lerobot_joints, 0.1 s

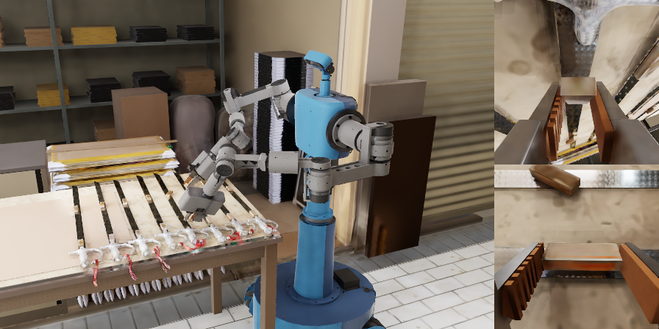R joints -20 72 -91 -154 -74 -99, 535 -181 29, 70 0 -71, 1 -100 1, 45. L joints 1 82 -34 -112 59 -107, 613 165 41, 30 -52 -80, 94 4 33, 15. Camera 950 1673 806, -32 -88 -34, -94 35 0
{"right_j1.pos": -20.5, "right_j2.pos": 71.6, "right_j3.pos": -90.8, "right_j4.pos": -153.9, "right_j5.pos": -73.7, "right_j6.pos": -98.6, "right_grip.pos": 66, "left_j1.pos": 1.3, "left_j2.pos": 81.7, "left_j3.pos": -34.4, "left_j4.pos": -112.4, "left_j5.pos": 59.0, "left_j6.pos": -106.7, "left_grip.pos": 23}

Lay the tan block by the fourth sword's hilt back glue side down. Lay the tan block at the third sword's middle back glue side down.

{"right_j1.pos": -21.3, "right_j2.pos": 71.7, "right_j3.pos": -90.7, "right_j4.pos": -155.9, "right_j5.pos": -73.6, "right_j6.pos": -98.1, "right_grip.pos": 59, "left_j1.pos": 1.5, "left_j2.pos": 82.5, "left_j3.pos": -32.2, "left_j4.pos": -113.9, "left_j5.pos": 59.2, "left_j6.pos": -105.5, "left_grip.pos": 17}
